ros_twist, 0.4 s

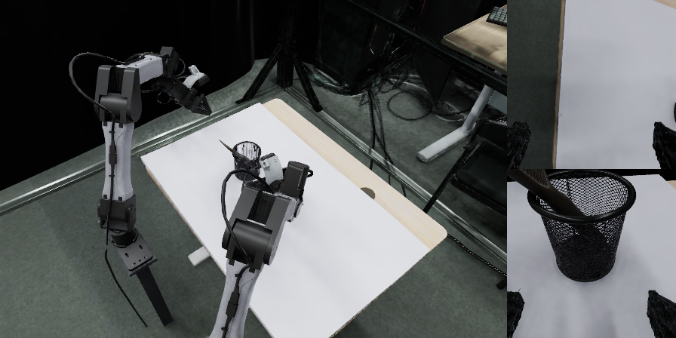R 411 144 82, 15 88 -45, 99 -17 -1, 94. L 421 484 126, 56 -28 -78, -1 -94 33, 94. Camera -49 -412 953, 40 52 -75, 79 -61 0

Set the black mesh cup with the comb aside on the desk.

right_twist: {linear: {x: 0.001, y: -0.001, z: -0.001}, angular: {x: 0.00, y: 0.00, z: 0.00}}
right_gripper: {position: 0.094}
left_twist: {linear: {x: 0.000, y: 0.000, z: 0.000}, angular: {x: 0.00, y: -0.01, z: -0.01}}
left_gripper: {position: 0.094}
